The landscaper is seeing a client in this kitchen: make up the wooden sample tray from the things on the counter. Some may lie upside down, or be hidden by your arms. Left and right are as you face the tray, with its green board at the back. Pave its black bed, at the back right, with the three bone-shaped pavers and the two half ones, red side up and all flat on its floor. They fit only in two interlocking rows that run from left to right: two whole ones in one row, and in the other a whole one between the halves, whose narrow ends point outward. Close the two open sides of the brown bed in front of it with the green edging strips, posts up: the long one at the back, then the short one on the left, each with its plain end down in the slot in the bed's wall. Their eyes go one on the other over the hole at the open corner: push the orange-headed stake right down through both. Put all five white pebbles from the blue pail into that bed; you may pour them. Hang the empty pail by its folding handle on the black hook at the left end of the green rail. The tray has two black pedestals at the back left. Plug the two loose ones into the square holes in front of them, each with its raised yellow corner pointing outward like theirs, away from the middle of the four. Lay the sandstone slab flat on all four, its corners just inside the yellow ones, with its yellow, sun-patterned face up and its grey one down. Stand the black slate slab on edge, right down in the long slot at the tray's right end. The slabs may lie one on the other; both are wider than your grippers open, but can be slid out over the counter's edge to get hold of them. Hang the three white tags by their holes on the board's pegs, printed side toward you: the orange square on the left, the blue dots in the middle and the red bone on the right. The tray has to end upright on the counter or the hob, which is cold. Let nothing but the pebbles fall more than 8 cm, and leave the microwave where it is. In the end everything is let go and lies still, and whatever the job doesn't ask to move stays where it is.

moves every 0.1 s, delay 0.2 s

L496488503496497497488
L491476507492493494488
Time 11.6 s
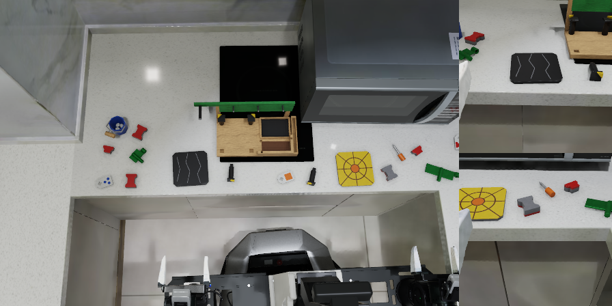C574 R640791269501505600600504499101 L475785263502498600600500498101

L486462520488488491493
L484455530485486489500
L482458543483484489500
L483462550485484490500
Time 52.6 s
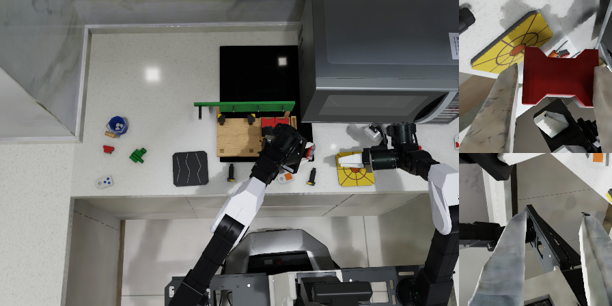C574 R584805331407536502536593500035 L562811344563568537531434569043

L477497523530511531490
L478501523527511534490
L477505522524511536490
L480508521520511537490
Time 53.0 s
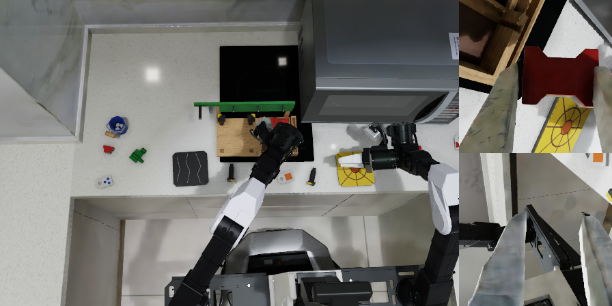C574 R584805331407536502536593500035 L550811355536571560573438530043

L480514521517510539490
L484515519513509535490
L487515517510508530490
L496514510506504517490
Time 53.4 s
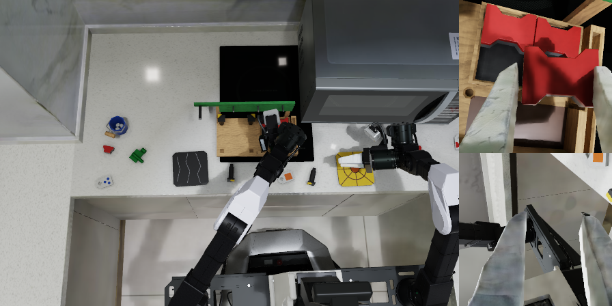C574 R584805331407536502536593500035 L540815363506567574599484506043

L503515502502501505490
L506513499
L505510499
L502507499
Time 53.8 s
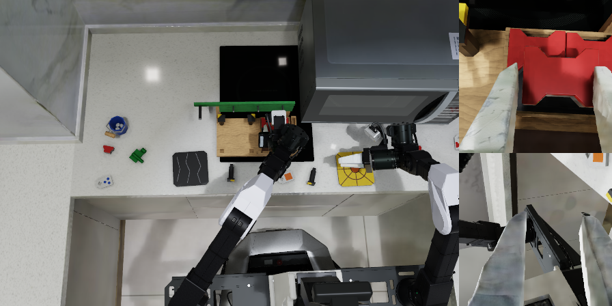C574 R584805331407536502536593500035 L539820365499564577600499501043

L501503499
hold
hold
hold
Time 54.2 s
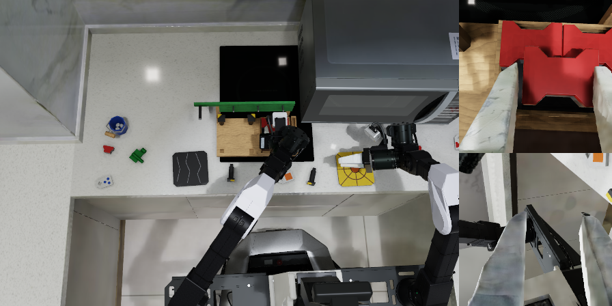C574 R584805331407536502536593500035 L540822365499564577600500501043

L502501497
L503502495
L504504493
L503502496
L501503499
L500504500
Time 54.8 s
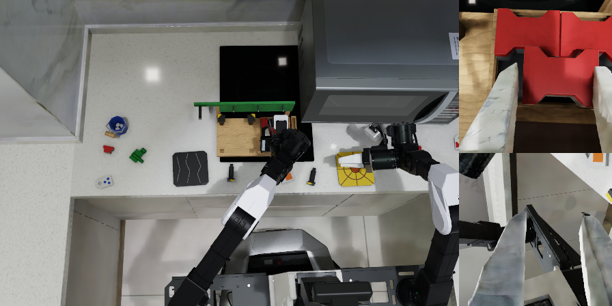C574 R584805331407536502536593500035 L541825363499565576600501501043

L500504500
L500503500
L500503500
L500504501
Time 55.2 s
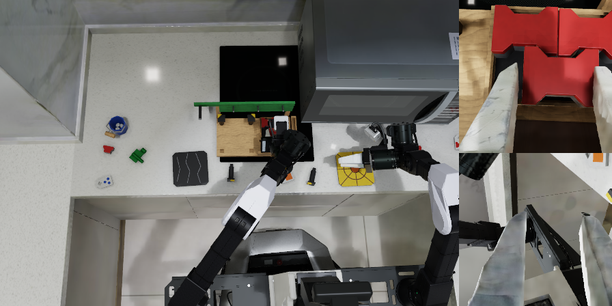C574 R584805331407536502536593500035 L541825363499564577600500501043

L499503502
L499501505
L498500507
L499501505
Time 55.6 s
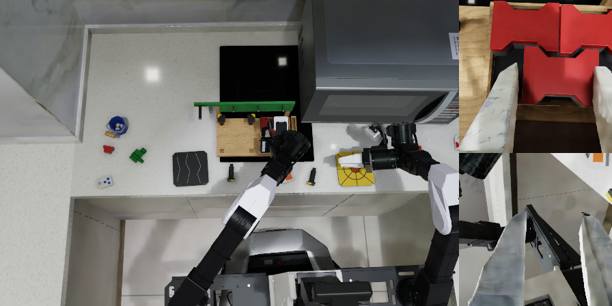C574 R584805331407536502536593500035 L541826364499564577600500501043

L499505502
L499507501
L499507501
L500505501
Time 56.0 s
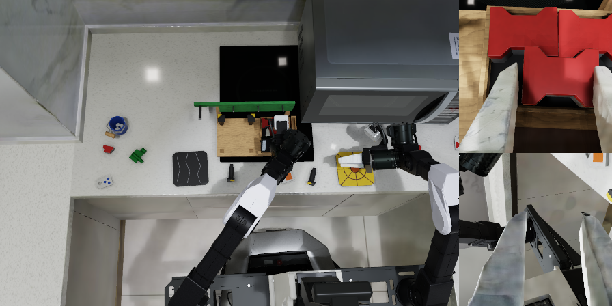C574 R584805331407536502536593500035 L541827364499564577600500501043

L499503501
hold
hold
hold
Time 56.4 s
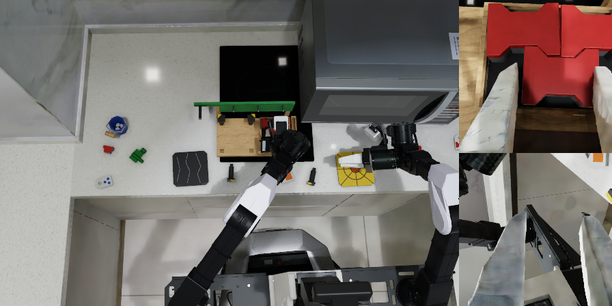C574 R584805331407536502536593500035 L541828365499564577600500501043

L499500501499500500514
L500500501499500500512
L500501501500500500509
L500501500
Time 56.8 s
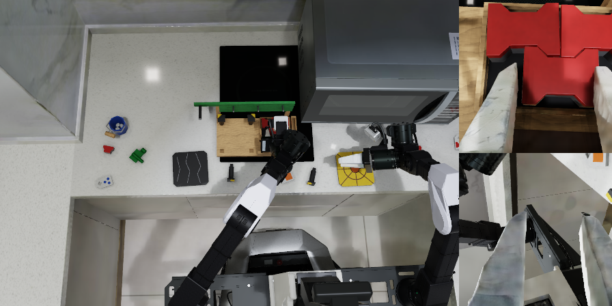C574 R584805331407536502536593500035 L541828365499564577600500501053

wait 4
L501494496
L501488493
L500480489
L500471487
L502478491
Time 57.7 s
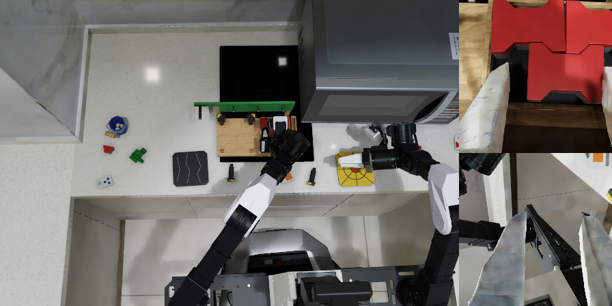C574 R584805331407536502536593500035 L540826363498565576600501501054

L502490496
L500498498
hold
hold
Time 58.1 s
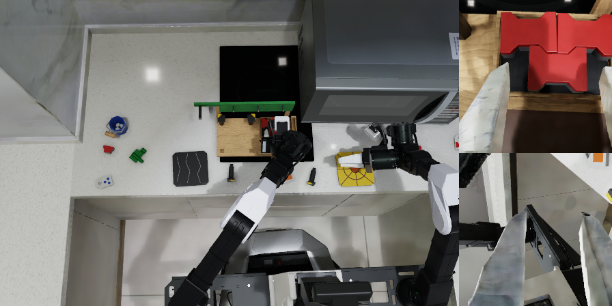C574 R584805331407536502536593500035 L541820361500564577600500501054

hold
hold
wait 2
R510503502499505492532
R521506505498509484532
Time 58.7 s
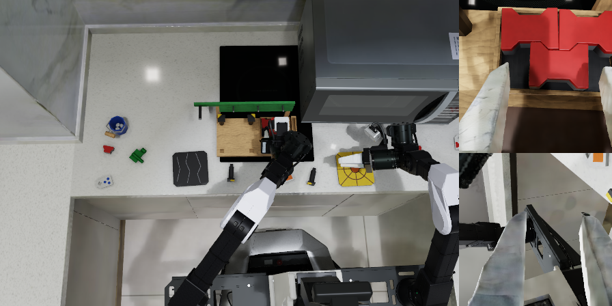C574 R584805331407536502536593500035 L540820361499564577600500501054

R534505506498514477518
R545505509499519471500
R548504509500522470500
R547503509500522471500
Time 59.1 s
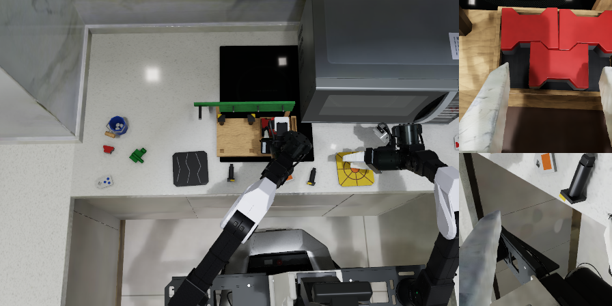C574 R593809333422561513560580491065 L540820361499564577600500501054

R547504507501523471500
R547506507502523471500
R545506507504523472500
R544507509506523472500
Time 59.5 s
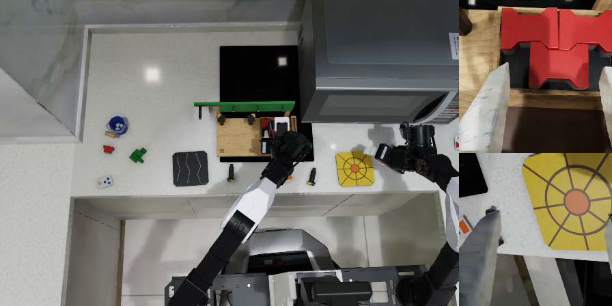C574 R617813338471589536583542463065 L540820361499564577600500501054

R542508510507523472500
R541509510508523473500
R541511510509522473500
R542515509508522473500
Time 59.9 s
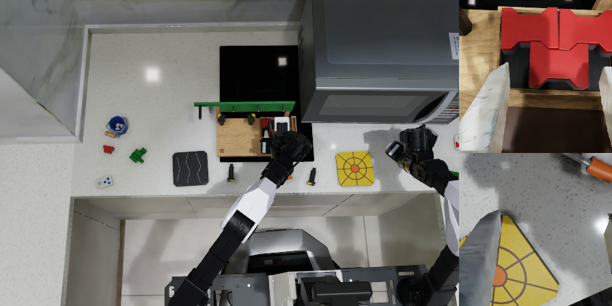C574 R637814342524585547576514436066 L540820361499564577600500501054

R533518508507518479500
R525520508506513484500
R513522507503507491500
R504523506500502498500
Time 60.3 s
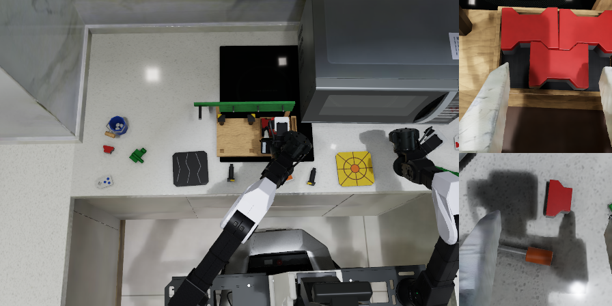C574 R652818345561565545558501419066 L540820361499564577600500501054

R501515504
R501506503
R500502503
R499500503
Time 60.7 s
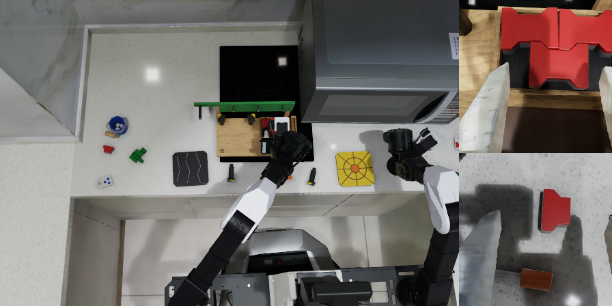C574 R653824346563565543557499418066 L540820361499564577600500501054

R500500502
R500500502
hold
hold
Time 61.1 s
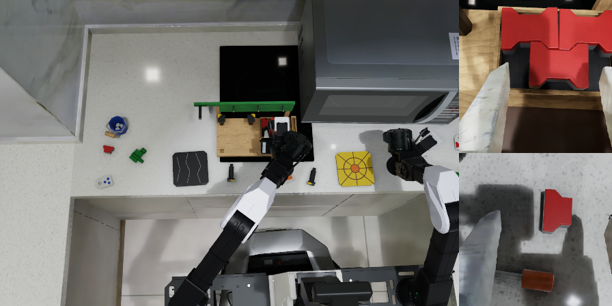C574 R653823347563564544557500418066 L540820361499564577600500501054

hold
hold
R504508501501501499482
R507516501501501499482
